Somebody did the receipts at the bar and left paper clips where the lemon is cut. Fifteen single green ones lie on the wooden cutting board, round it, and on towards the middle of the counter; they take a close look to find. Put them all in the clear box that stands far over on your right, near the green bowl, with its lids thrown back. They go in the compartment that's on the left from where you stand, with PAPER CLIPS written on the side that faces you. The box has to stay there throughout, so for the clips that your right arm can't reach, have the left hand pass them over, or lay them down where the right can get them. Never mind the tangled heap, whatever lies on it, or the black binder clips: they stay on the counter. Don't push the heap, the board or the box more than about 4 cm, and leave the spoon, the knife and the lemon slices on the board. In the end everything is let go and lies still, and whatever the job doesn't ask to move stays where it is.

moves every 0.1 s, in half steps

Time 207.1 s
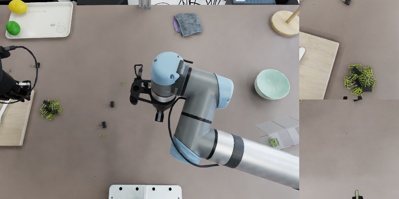C570 R515676301500600500521500598007 L390663308500600500596500526018

R738476440500568500500
R736478440500570500500
R736476440500570500500
R736476440500572500500
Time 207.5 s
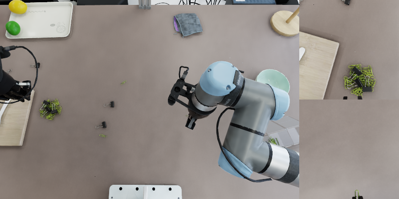C570 R543674293500600500548500588007 L390663308500600500596500526018

R734476440500572500500
R734476440500570500500
R734476440500570500500
R734478440502568500500
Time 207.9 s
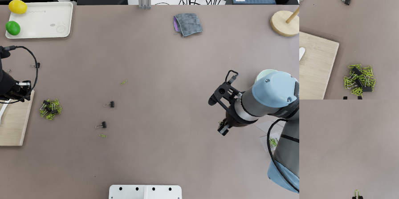C570 R571672286501600499572500570007 L390663308500600500596500526018

R734478440502566500500
R734478440502562502500
R732480441500558502500
R730484441500556502500
